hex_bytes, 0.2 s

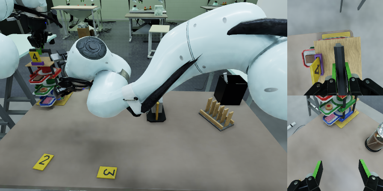R -295 370 560, -51 70 50, 69 -1 72, 78. L -515 281 801, -24 97 1, 4 0 100, 19. Camera 563, 0 57 83, 100 -1 0

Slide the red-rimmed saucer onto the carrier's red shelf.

8008008008008008002017E280C86E81080B802FF5
